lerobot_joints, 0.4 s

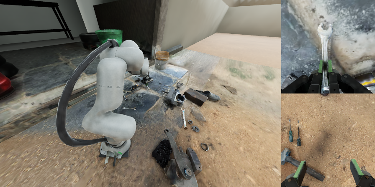R joints -9 -58 -30 -150 -12 121 -27, 302 -493 403, 46 0 -89, 1 -100 0, 90. L joints 78 31 -7 -104 -5 140 147, 227 898 102, 14 5 -99, -92 -36 -15, 12. Camera 151 81 714, 0 73 -69, 100 0 0
{"right_j1.pos": -9.3, "right_j2.pos": -57.7, "right_j3.pos": -29.7, "right_j4.pos": -150.3, "right_j5.pos": -12.3, "right_j6.pos": 120.5, "right_j7.pos": -26.7, "right_grip.pos": 100, "left_j1.pos": 78.4, "left_j2.pos": 30.9, "left_j3.pos": -7.2, "left_j4.pos": -103.7, "left_j5.pos": -4.5, "left_j6.pos": 139.6, "left_j7.pos": 146.6, "left_grip.pos": 14}

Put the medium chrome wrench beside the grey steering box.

{"right_j1.pos": -9.3, "right_j2.pos": -57.7, "right_j3.pos": -29.7, "right_j4.pos": -150.3, "right_j5.pos": -12.3, "right_j6.pos": 120.5, "right_j7.pos": -26.7, "right_grip.pos": 100, "left_j1.pos": 78.3, "left_j2.pos": 30.4, "left_j3.pos": -7.2, "left_j4.pos": -104.0, "left_j5.pos": -4.4, "left_j6.pos": 139.1, "left_j7.pos": 146.4, "left_grip.pos": 0}
